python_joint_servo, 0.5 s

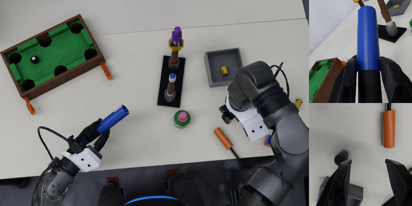R joints -91 -63 81 23 -68 -92 16, 256 -226 82, -8 -9 -99, -39 92 -5, 39. L joints 17 45 1 -36 -8 -1 -24, 249 107 127, 74 -65 -19, -64 -58 -51, 28. Camera 75 -3 946, 26 -3 -96, -10 -100 0
right.servo_j([-1.587, -1.103, 1.410, 0.394, -1.187, -1.600, 0.280])
right.gripper.move(0.039)
left.servo_j([0.297, 0.782, 0.019, -0.632, -0.133, -0.020, -0.422])
left.gripper.move(0.028)

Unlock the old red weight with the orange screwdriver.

right.servo_j([-1.769, -0.717, 1.938, 0.561, -1.100, -1.601, 0.083])
right.gripper.move(0.040)
left.gripper.move(0.000)
